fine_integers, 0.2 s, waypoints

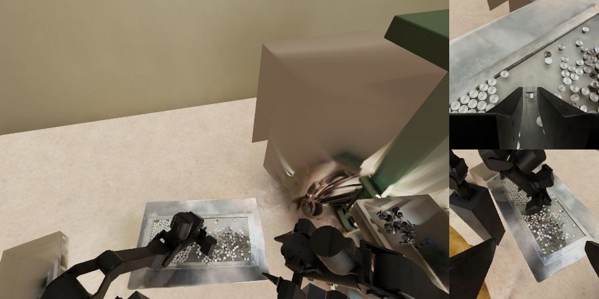R 104 -115 277, 36 66 -66, 88 -48 -1, 86. L 292 85 18, 58 -45 -68, -61 -79 0, 13. Camera -51 1 847, 67 -2 -74, -4 -100 -2
10403,-11528,27669,-21789,-12818,-9809,8600,29199,8461,1765,25192,-8575,10971,1347

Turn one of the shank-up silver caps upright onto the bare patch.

10388,-11541,27658,-21793,-12825,-9799,8600,29653,7983,2290,27771,-9437,6090,1450
